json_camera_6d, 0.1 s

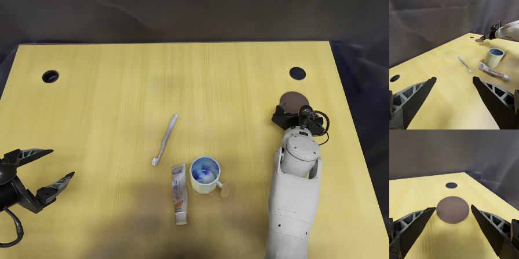R 330 -72 891, 28 -56 78, 95 28 -14, 82. L -314 76 640, 52 -36 77, 75 63 -21, 82. Camera 818, 0 -44 -90
{"right": {"position": [0.330, -0.072, 0.891], "rotation": [0.140, -0.778, -0.613, 0.950, 0.280, -0.138], "gripper": 0.082}, "left": {"position": [-0.314, 0.076, 0.640], "rotation": [0.412, -0.684, -0.601, 0.747, 0.632, -0.207], "gripper": 0.082}}

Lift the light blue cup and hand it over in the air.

{"right": {"position": [0.330, -0.072, 0.891], "rotation": [0.140, -0.777, -0.614, 0.950, 0.281, -0.138], "gripper": 0.082}, "left": {"position": [-0.243, 0.046, 0.630], "rotation": [0.549, -0.533, -0.644, 0.527, 0.819, -0.229], "gripper": 0.082}}
